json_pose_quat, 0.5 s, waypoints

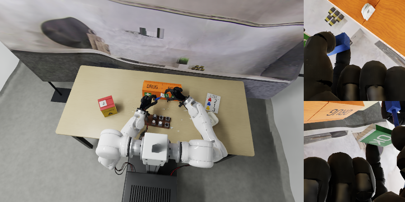R 463 -53 233, -20 88 -43, -93 -31 -22, 25, tips -38 -145 185, -22 -176 185, -25 -129 97, -21 -133 86, 2 -125 79. L 451 15 183, 36 -92 -14, 93 34 15, 10, tips -27 138 198, -10 152 189, -20 121 109, -9 124 99, -1 122 84. Camera -181 10 1372, 46 3 -89, 10 -100 1
{"right": {"position": [0.463, -0.053, 0.233], "rotation": [0.382, -0.718, 0.445, 0.374], "gripper": 0.025, "thumb": [-0.038, -0.145, 0.185], "index": [-0.022, -0.176, 0.185], "middle": [-0.025, -0.129, 0.097], "ring": [-0.021, -0.133, 0.086], "little": [0.002, -0.125, 0.079]}, "left": {"position": [0.451, 0.015, 0.183], "rotation": [0.569, 0.471, 0.589, -0.329], "gripper": 0.010, "thumb": [-0.027, 0.138, 0.198], "index": [-0.010, 0.152, 0.189], "middle": [-0.020, 0.121, 0.109], "ring": [-0.009, 0.124, 0.099], "little": [-0.001, 0.122, 0.084]}}

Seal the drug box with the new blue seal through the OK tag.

{"right": {"position": [0.461, -0.039, 0.214], "rotation": [0.382, -0.718, 0.445, 0.375], "gripper": 0.000, "index": [-0.023, -0.176, 0.185]}, "left": {"rotation": [0.569, 0.471, 0.588, -0.329], "gripper": 0.000}}
